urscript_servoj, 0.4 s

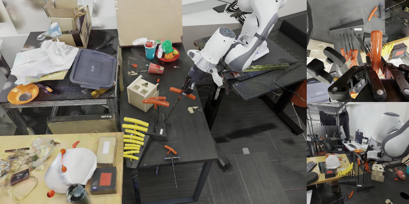R joints -104 -30 132 -131 20 172 48, 582 236 341, 45 -6 -89, 50 84 19, 20. Camera 1023 875 1167, -27 -59 -76, -91 41 0
servoj([-1.8116, -0.5262, 2.2991, -2.2786, 0.3553, 2.9945, 0.8409])
rq_move(195)

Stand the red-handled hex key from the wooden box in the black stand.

servoj([-2.0517, -0.5718, 2.4852, -2.1862, 0.3906, 3.0137, 0.7213])
rq_move(254)
